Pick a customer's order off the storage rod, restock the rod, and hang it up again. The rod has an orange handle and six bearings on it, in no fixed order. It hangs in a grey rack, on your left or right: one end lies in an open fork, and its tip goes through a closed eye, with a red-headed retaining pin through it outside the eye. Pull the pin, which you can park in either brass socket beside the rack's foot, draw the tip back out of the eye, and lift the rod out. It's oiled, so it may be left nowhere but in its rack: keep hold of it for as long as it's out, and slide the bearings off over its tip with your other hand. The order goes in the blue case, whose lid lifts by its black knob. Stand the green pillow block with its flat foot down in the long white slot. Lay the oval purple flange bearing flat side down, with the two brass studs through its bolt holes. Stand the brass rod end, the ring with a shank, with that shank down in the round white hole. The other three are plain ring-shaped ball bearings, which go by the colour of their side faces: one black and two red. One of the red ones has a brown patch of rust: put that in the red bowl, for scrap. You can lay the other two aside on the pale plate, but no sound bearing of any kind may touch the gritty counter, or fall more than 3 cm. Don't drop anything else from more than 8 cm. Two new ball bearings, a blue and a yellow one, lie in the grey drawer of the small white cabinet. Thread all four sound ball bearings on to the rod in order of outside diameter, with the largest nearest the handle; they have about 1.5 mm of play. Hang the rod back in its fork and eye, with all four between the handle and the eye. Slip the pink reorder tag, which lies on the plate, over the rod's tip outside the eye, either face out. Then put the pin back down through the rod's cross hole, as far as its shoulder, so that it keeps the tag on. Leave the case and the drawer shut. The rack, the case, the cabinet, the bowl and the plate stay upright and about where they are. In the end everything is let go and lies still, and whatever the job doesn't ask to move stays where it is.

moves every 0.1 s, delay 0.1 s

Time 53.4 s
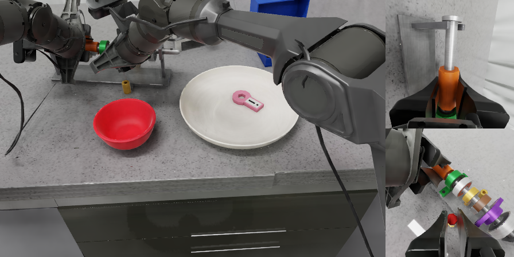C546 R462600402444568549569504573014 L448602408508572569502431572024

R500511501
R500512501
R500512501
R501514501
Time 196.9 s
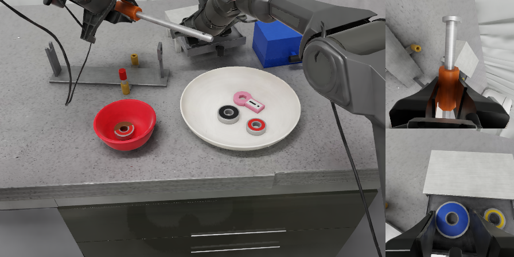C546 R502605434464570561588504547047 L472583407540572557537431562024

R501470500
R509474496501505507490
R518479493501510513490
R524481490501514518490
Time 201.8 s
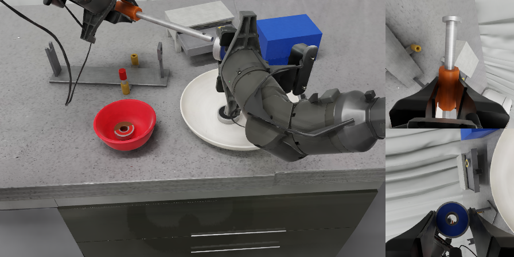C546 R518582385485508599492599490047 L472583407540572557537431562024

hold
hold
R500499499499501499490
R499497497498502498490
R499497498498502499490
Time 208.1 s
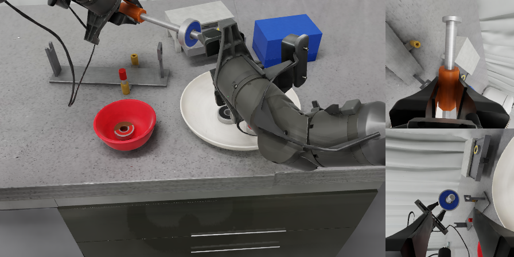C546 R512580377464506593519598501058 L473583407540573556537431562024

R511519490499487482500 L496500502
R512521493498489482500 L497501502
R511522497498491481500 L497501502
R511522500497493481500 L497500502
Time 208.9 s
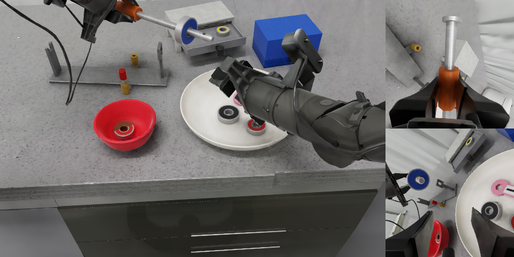C546 R517592374448529581564576514055 L472582407540572557537431562024

R505514510497496484500
R504515510497496484500
R503516510497496483500
R503516510497496483500
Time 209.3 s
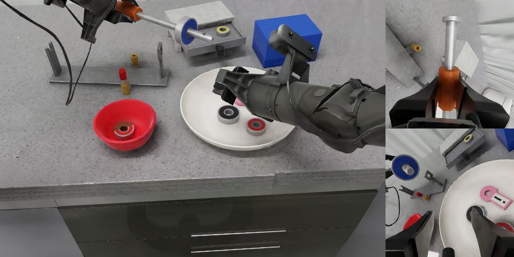C546 R518596377449540576579558522055 L472583407540572556537431562024

R502516510497496483500
R502515510497496483500
R501515509497496483500
R499516508497495483500
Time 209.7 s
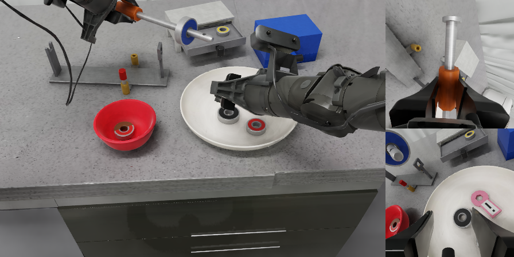C546 R519600380454551573588537529055 L472583407540572556537431562024

R498512505497498490500
R497511504498498491500
R497510504498498491500
R497510504498499491500
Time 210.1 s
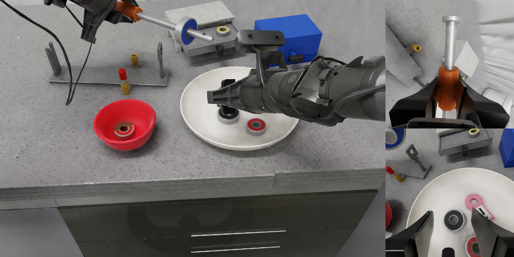C546 R518603382458558570590520538055 L472583407540572556537431562024

R497510504498500491500
R498511504498500491500
R499511504498500490500
R501509502497502494500
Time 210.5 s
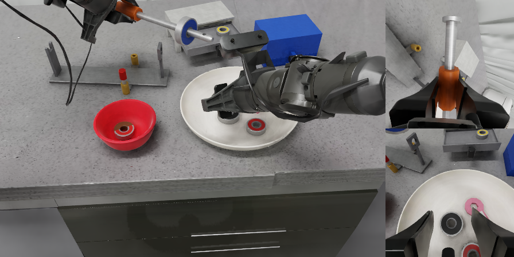C546 R516605383461561569589506545055 L472583407540572556537431562024

R502506500497504498500
R503505499497505501500
R503504499496506502500
R503504499496507503500
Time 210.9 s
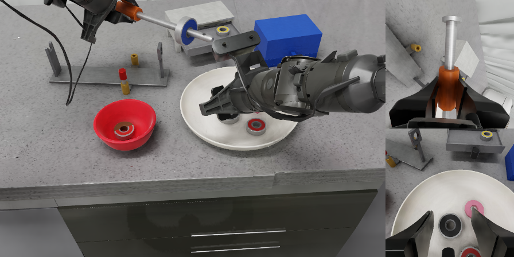C546 R516605384462562569588501547055 L472583407540572556537431562024

R503505498496507503500
R503504499496505502500
R503502499498504502500
R502501500
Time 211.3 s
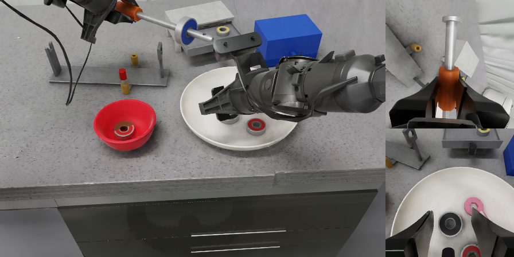C546 R517607383464563569590505542055 L472583407540572556537431562024

hold
hold
hold
hold
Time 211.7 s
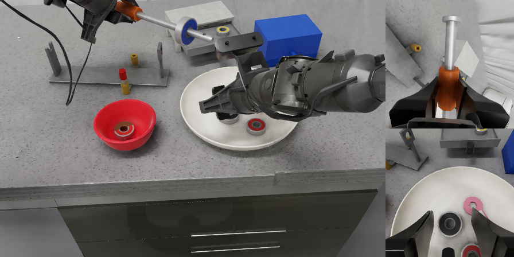C546 R517606384465563569591506541055 L472583407540572556537431562024

R498506498498499499500
R496512498497499498500
R497516498497499497500
R498515498497500498500
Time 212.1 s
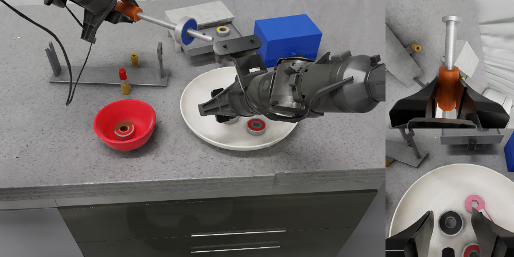C546 R516609383465565568591505542055 L472583407540572556537431562024

R500512499497500498500
R500508499
R501508499
R501508499498500499500
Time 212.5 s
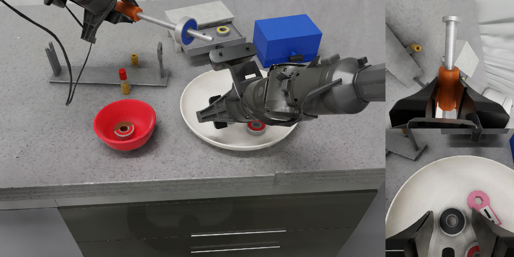C546 R516613383466567566591505542055 L472583407540572556537431562024

R501509499498500498500
R500510498498500498500
R501507499
R501504499
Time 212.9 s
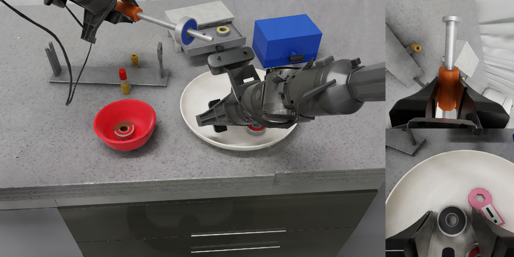C546 R516615383467569565591504542055 L472583407540572556537431562024

R501502499
R501501499
R501501499
R501501499
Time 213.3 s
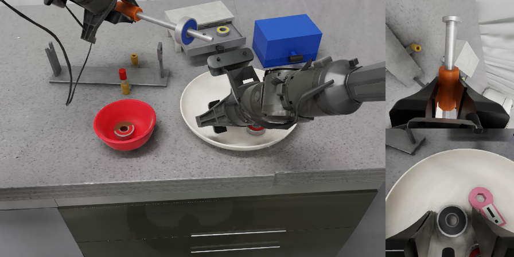C546 R516616383468569565591504542055 L472583407540572556537431562024

R501501499
R501501499499500500494
R501501499499500500494
hold
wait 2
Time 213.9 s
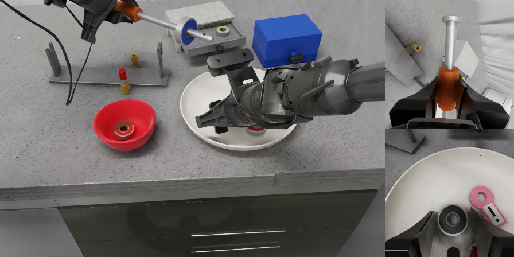C546 R516616383467569564591504542050 L472583407540572556537431562024

hold
R500500499500500500460
R500500499500500500460
R501500500500500500460
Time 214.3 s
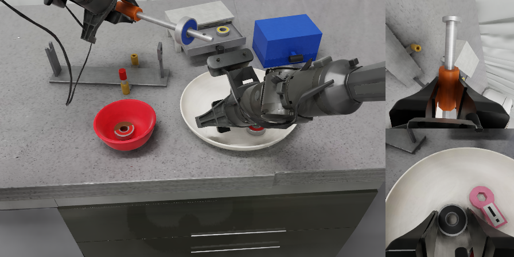C546 R516616383467570564591504542041 L472583407540572556537431562024

R501500500500500500460
R500500500500500500460
R500500500
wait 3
R500491500
R500482500
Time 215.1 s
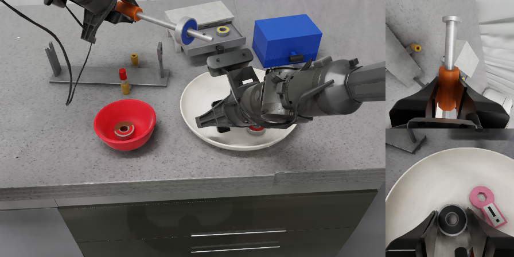C546 R516616382467570564591504542041 L472583407540572556537431562024

R500474500
R498467502
R501470504503504508490
R505476505503508515490
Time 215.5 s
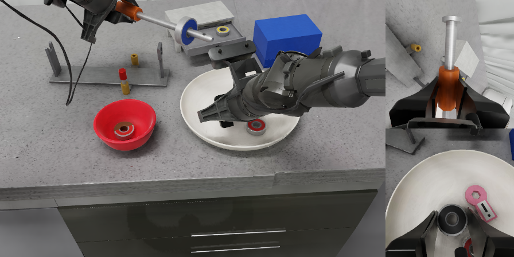C546 R517611381469572562591504540041 L472583407540572556537431562024

R509480507503512520490
R510483506503513521490
R509482506504513522490
R509481506505513523490
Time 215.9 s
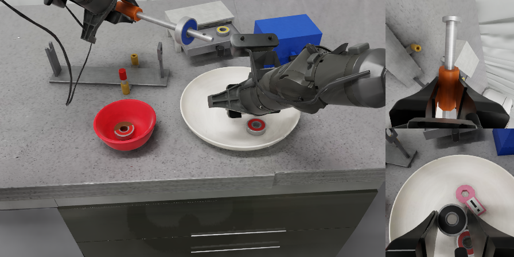C546 R523608381467568565594519528041 L472583407540572556537431562024

R509479507506513523490
R509478508507513523490
R509477508508513522490
R510475509509513522490
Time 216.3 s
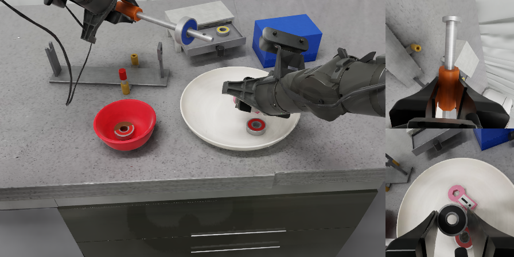C546 R528606380465561571591539512041 L472583407540572556537431562024

R510474509510514523490
R511472509510514523490
R510471509511514523490
R510469509512514523490
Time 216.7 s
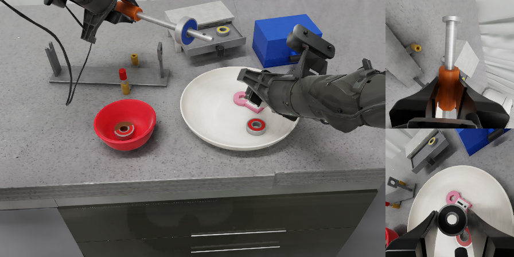C546 R534602380466551579581558497041 L472583407540572556537431562024

R508468509513513523490
R508466509514514523490
R506464509514513523490
R506462509515513522490
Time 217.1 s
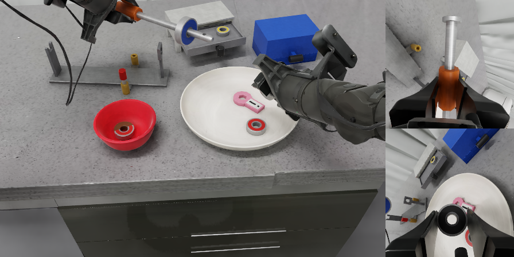C546 R536598380468541585567573490041 L472583407540572556537431562024

R501461509515511522490
R496461509515511522490
R490462510514510523490
R487464510513510523490
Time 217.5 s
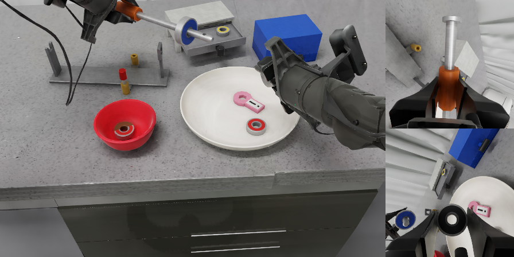C546 R535591380470528591547588489041 L472583407540572556537431562024

R483468511511510523490
R480472512509511522490
R479475514507511521490
R481477514507512518490
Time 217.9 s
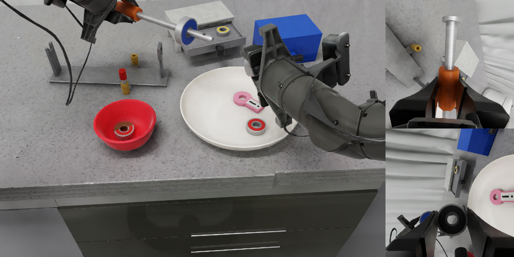C546 R527586380473518594522597488041 L472583407540572556537431562024

R485480512507511514490
R492482510507508509490
R494483509506507506490
R493483509506507505490
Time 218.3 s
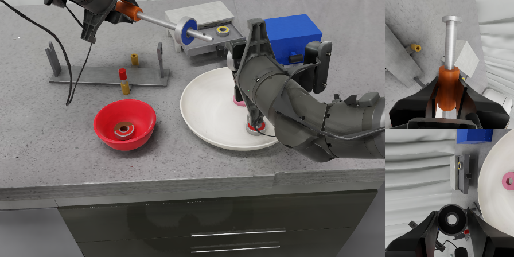C546 R522585381478516596506599485041 L472583407540572556537431562024

R492484509506507505490
R493484508507507504490
R493484508507506503490
R493484508507506503490
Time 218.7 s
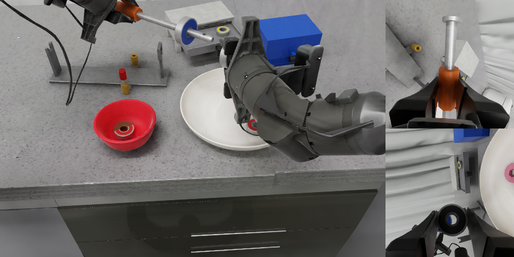C546 R519585382484516597497599484041 L472583407540572556537431562024

R494484507506505503490
R496485506506504501490
R499485506507503500490
R500485505507502498490
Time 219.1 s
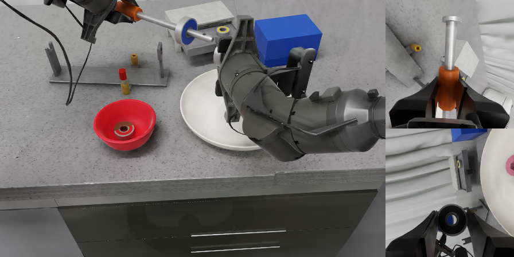C546 R517585382486516598493598483041 L472583407540572556537431562024

R500484505507502498490
R499485505507501498490
R499484505508501498490
R500487504507501497490
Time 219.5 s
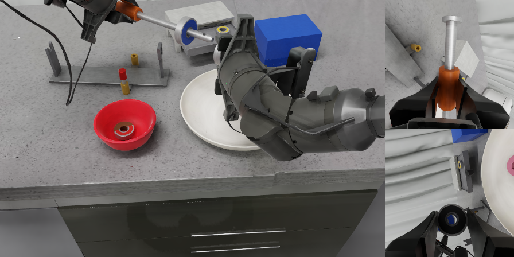C546 R518584383488515598492598484041 L472583407540572556537431562024

R499491503505500498490
R499495501
R499498500
hold
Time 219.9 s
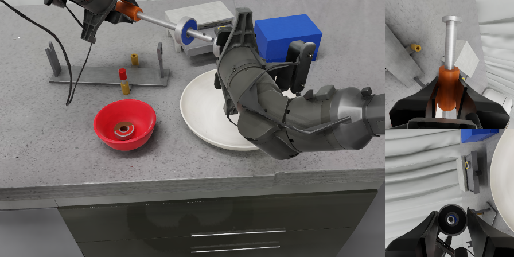C546 R517581384488510599494599489041 L472583407540572556537431562024

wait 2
L503500498
L507500496500501500490
L510500495500502500490
L512500494500503500490
L513500493500503500490
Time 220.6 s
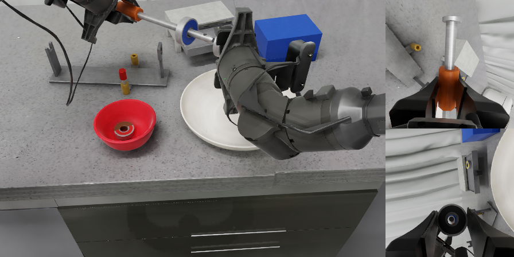C546 R517581384488510599494599489041 L473583407540572556537431562024

L513500493501503500490
L511500494
L511500494500502500490
L511499495501502500490
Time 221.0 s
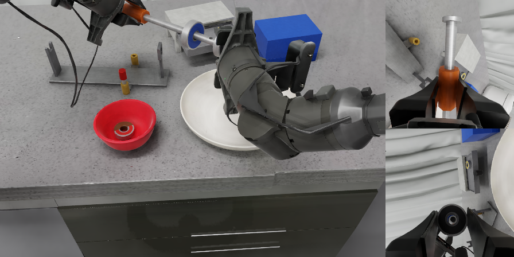C546 R517581384488510599494599489041 L476583405541573555539431562024

L510498495
L508498496
L507498497
L506498497
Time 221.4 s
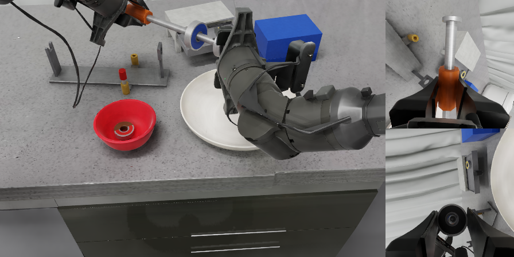C546 R517581384488510599494599489041 L477583405542573555539431561024

L506498497
L506498497
L506498497
L506499497
L504499498
hold
L496500501
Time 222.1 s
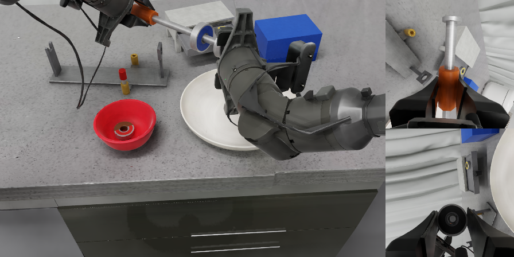C546 R518581384488510599494599489041 L480583404543572554540431560024

L496500501
L496500501
L497500502
L497500502
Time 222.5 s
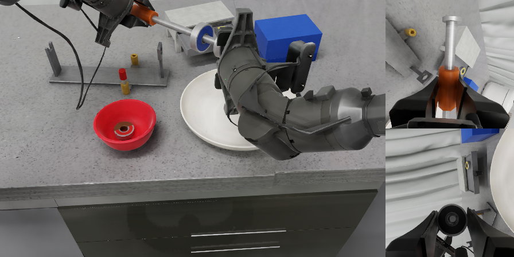C546 R518581384488510599494599489041 L480583404543572554540431560024

L498500501
hold
R496501502500503501490
R493502504500507501490
R487501510500507501490
R484500515500504500490
R481500518
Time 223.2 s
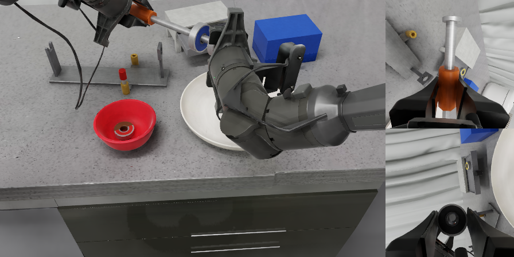C546 R515582386493510599492599490041 L479583404542572555540431560024

R480501519
R487501513
R494500506
hold
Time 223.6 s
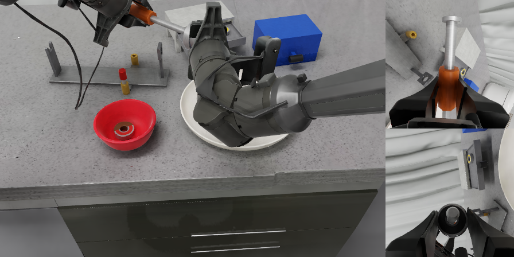C546 R509582391494509599492599490041 L479583404542572555540431560024

hold
R500500500499500499514
R500500500499500499513
R500500500500500500511
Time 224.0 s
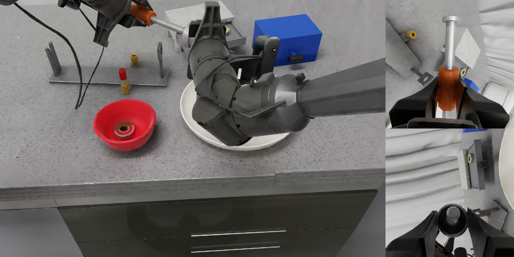C546 R508582391494509599493599490047 L479583404542572555540431560024

hold
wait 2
R501500485
R501498470
R503498473
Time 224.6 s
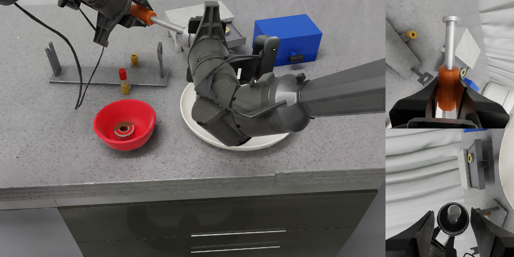C546 R508582388493510599492599490053 L479583404542572555540431560024

R506497480500496493500 L493500503500499500490
R508499485500491486500 L486499507500497500490
R508502485500488481500 L481499510499496500490
R507505486500486479500 L477500511499495500490
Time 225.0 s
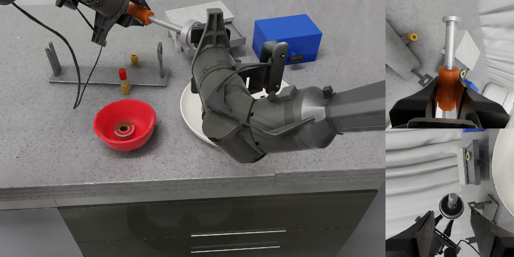C546 R509580381487511599501599489053 L476583405541572556539431561024

R508508487500486478500 L485500507500497500490
R509510489500487478500 L493500503
R510512490500487477495
R510514492500488477495
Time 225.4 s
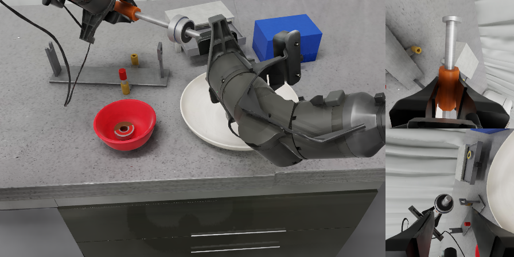C546 R512580378475513596521597492052 L471583408539572558537431562024

R511515493500489476500
R512516494501489476500
R513517495501489476500
R513518495500490477500
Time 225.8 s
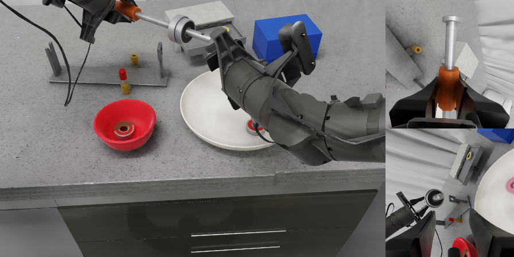C546 R515583377466518592545589499049 L472583408539572557537431562024

R512519496500490477500
R513519497499491477500
R513520498499491477500
R513520498499491477500
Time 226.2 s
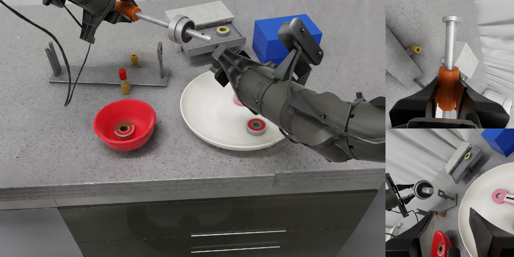C546 R518586376460525588565575509049 L472583407539572557537431562024

R514521498499491478500
R514520499498491479500
R513521499497491479500
R512521499497490479500
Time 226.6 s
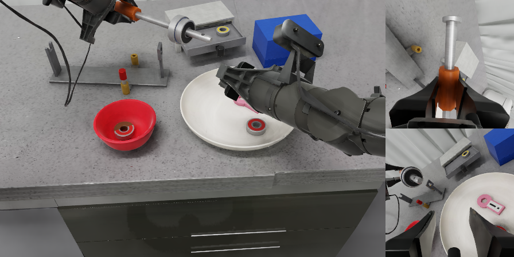C546 R521591375456535582582554521049 L472583407539572557537431562024

R512520500497490480500
R511518501497490481500
R510517502497490482500
R509516502496490483500
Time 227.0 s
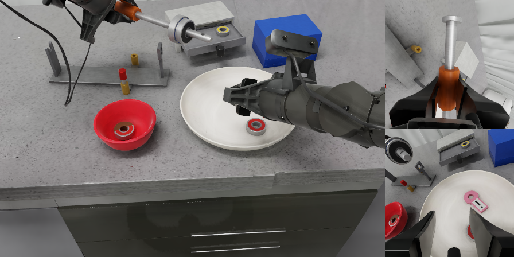C546 R524596374454547576589532534049 L472583407539572557537431562024

R508518503496489484500
R507519503495489484500
R504515503496493491500
R503513503495495494500
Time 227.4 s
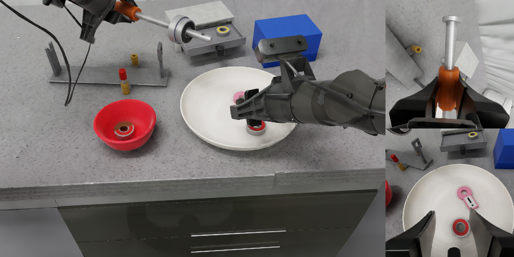C546 R525600374455556569588514546049 L472583407539572557537431562024

R502513503494495495500
R501513503494495494500
R500511502494497497500
R500511502494497497500
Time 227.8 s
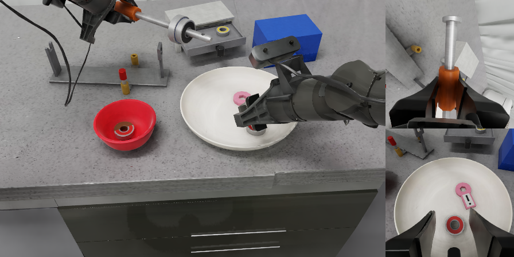C546 R526603374455563563583504555049 L472583407539572557537431562024

R499512501494496497500
R499513501494495496500
R499512501494496497500
R498509501495499500500
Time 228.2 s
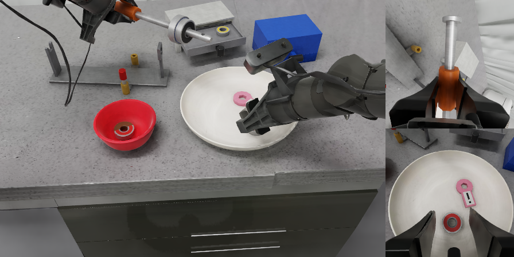C546 R526606374455568558578498562049 L472583407539572557537431562024

R498506501496502503500
R498505501496503504500
R498504501496504505500
R498504501496504505500
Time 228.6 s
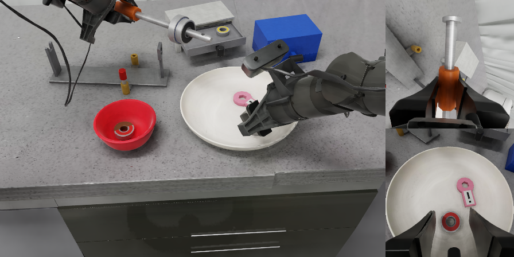C546 R526607374456569557577497564049 L472583407539572557537431562024

R497503500496504505500
R498501500497503504500
R499501500498502502500
hold
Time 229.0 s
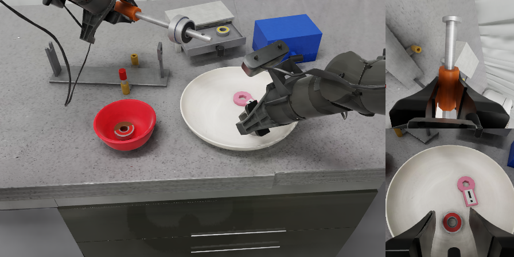C546 R525608374455570556579501562049 L472583407539572557537431562024

hold
hold
hold
R501504500
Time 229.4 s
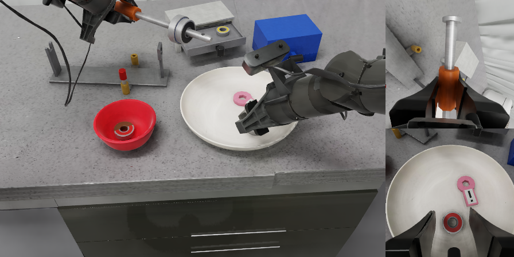C546 R525608374455570556580502560049 L472583407539572557537431562024

R502508501498499499500
R502512501497500498500
R502514500496500498500
R501512499497500499500
